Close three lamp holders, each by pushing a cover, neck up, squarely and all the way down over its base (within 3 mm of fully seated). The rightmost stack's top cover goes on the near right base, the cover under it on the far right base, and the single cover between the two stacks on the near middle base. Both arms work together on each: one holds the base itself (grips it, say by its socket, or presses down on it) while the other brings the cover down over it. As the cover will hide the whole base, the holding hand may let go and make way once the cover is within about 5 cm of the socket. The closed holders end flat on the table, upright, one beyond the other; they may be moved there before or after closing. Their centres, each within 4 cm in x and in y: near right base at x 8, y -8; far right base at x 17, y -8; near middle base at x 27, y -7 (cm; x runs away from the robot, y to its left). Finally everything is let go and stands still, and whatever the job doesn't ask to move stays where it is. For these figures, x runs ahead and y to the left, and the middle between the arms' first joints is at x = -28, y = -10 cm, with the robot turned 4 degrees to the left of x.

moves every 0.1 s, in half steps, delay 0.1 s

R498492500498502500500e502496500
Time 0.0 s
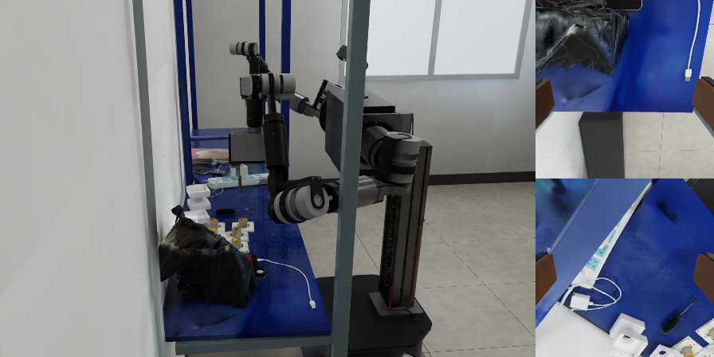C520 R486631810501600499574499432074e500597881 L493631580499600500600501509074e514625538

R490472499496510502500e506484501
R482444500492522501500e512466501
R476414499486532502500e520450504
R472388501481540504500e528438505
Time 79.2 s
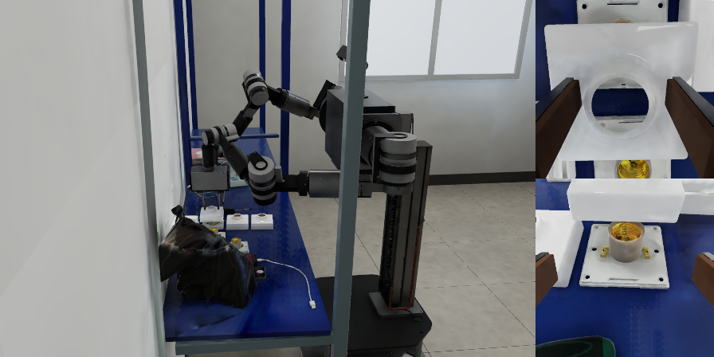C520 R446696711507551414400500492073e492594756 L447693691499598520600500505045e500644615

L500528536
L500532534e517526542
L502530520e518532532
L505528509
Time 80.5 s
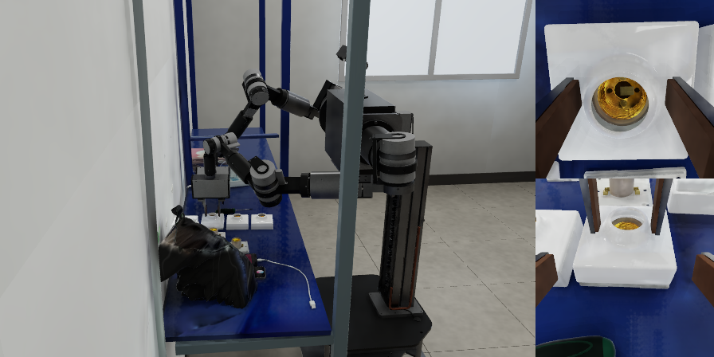C520 R446696711507551414400500492073e492594756 L447703696499598519600501504045e504650622

L500512500e511520513
L504506504
hold
hold
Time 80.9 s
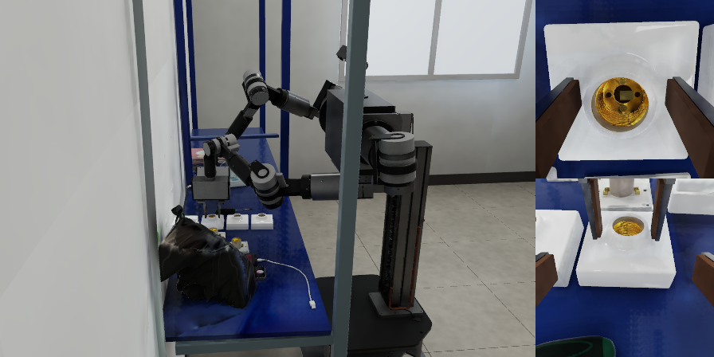C520 R446696711507551414400500492073e492594756 L447704696499598519600501504045e504651624

hold
L502502500500498500530
L502502500500498500531
L500502500500500498520
hold
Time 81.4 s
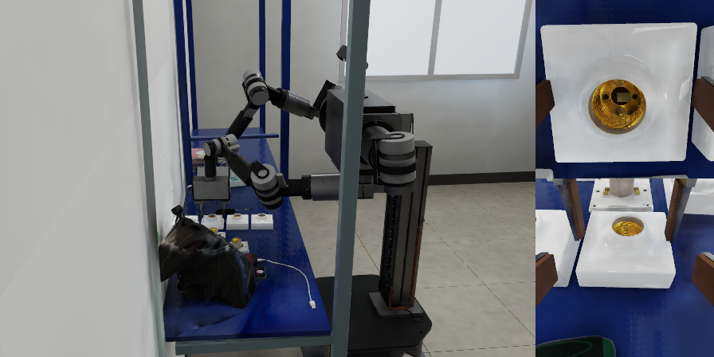C520 R446696711507551414400500492073e492594756 L447705696499598519600500505074e505651624

hold
hold
L501476494
L501452490
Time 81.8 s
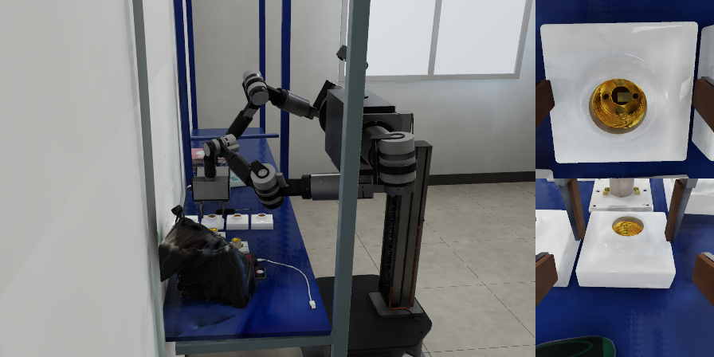C520 R446696711507551414400500492073e492594756 L448703696499598519600500505074e504650623

L497436488
L498426486
L499436488
L499448492
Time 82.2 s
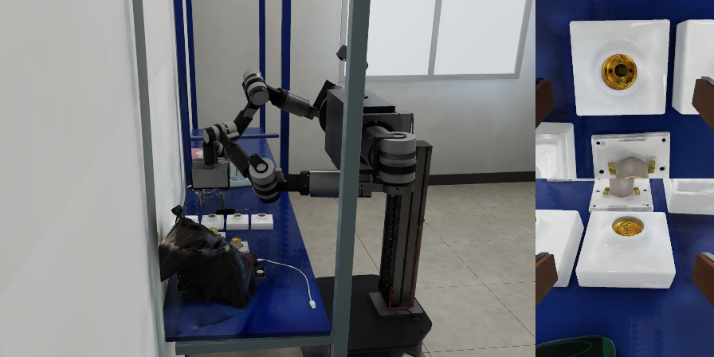C520 R446696711507551414400500492073e492594756 L448689693499598519600500505074e502645622

L498474496
L498494498
hold
hold
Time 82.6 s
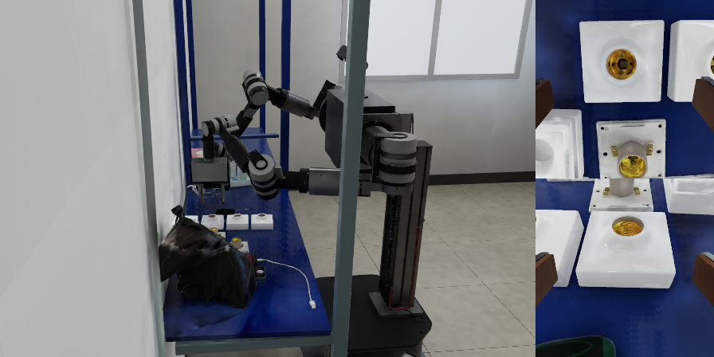C520 R446696711507551414400500492073e492594756 L447685692499598519600500505074e501642621

hold
hold
hold
hold
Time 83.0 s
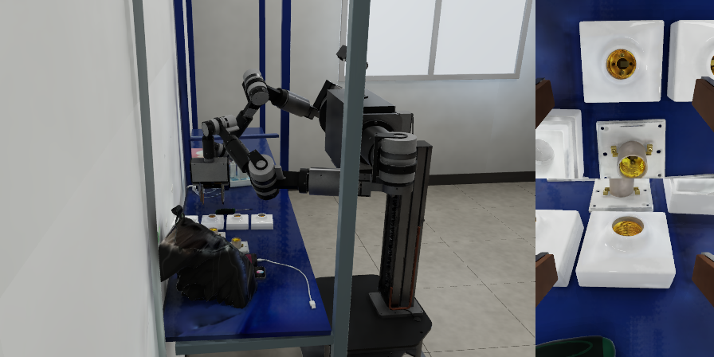C520 R446696711507551414400500492073e492594756 L448685692499598519600500505074e501642621

hold
hold
hold
hold
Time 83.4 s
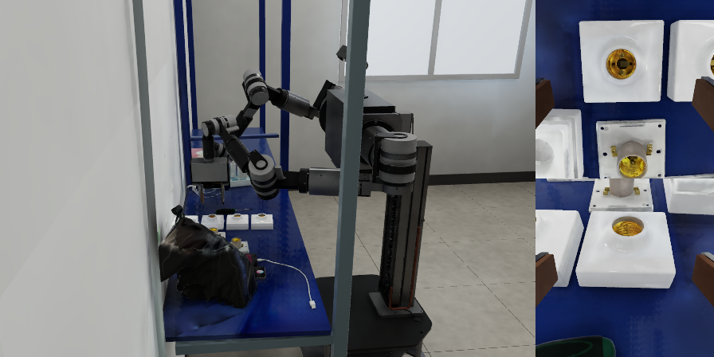C520 R446696711507551414400500492073e492594756 L448685692499598519600500505074e501642621

hold
hold
hold
hold
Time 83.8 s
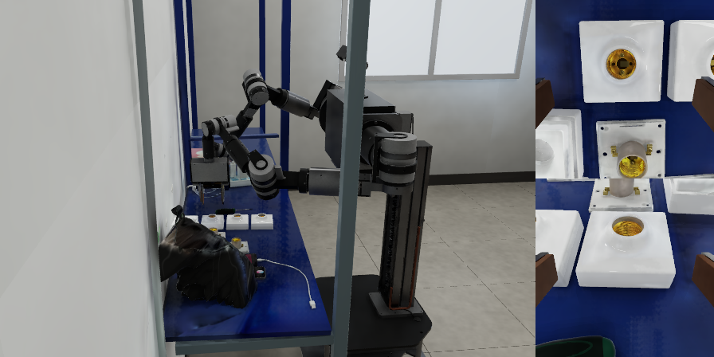C520 R446696711507551414400500492073e492594756 L448685692499598519600500505074e501642621

done
